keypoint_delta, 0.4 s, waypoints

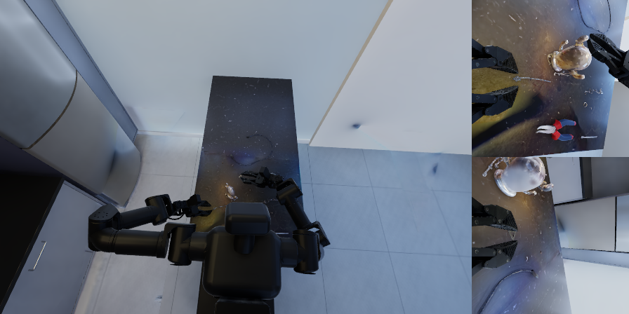R 48 1251 550, -82 44 36, 40 0 92, 19. L -142 1267 350, 65 73 21, 31 -1 -95, 25. Camera 1307, 1 88 48, 100 -1 0

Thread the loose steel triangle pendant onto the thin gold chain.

R500500500502500505498500496 L523520511504499497502498506
